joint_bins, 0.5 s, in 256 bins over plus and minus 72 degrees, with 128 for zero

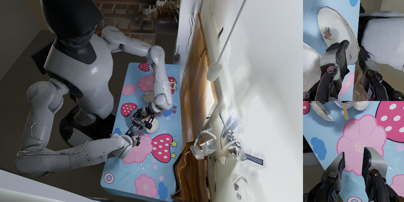R joints 3 -36 -10 -102 -6 -34 47, 373 -102 205, -7 57 -82, 98 -10 -16, 28. L joints 14 -62 14 -73 -32 -30 -71, 259 55 109, -64 -46 -61, -53 -32 79, 15. Camera 639 -389 1117, -28 50 -82, 87 50 1

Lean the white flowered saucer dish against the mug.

128 128 128 128 128 128 128 60 129 126 128 135 127 124 125 30
